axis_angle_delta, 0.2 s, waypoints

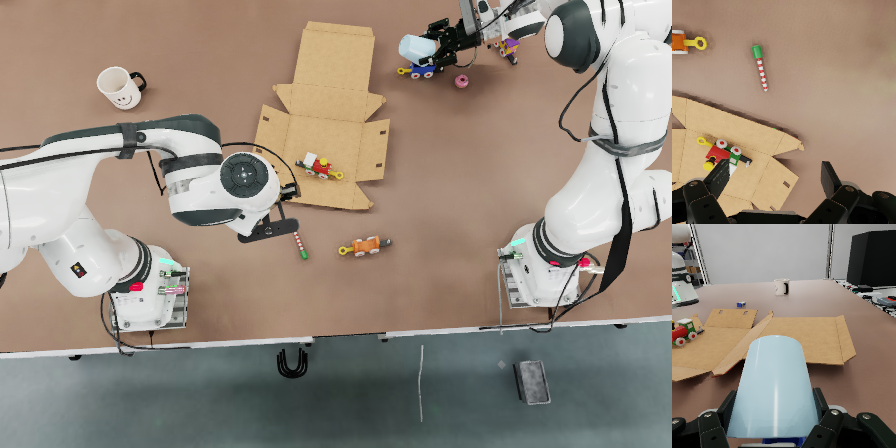R 593 -259 108, -3 93 -36, 100 2 -2, 74. L 108 165 220, 26 5 -96, -16 99 1, 89. Camera -255 16 1139, 31 0 -95, -6 -100 -1

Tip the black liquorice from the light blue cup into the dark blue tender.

right position: 0.5 -0.4 -0.1; rotation: 0.99 -0.12 -0.04 9.1; gripper: 3.5
left position: 0.0 0.0 0.0; rotation: -0.17 0.96 -0.23 0.1
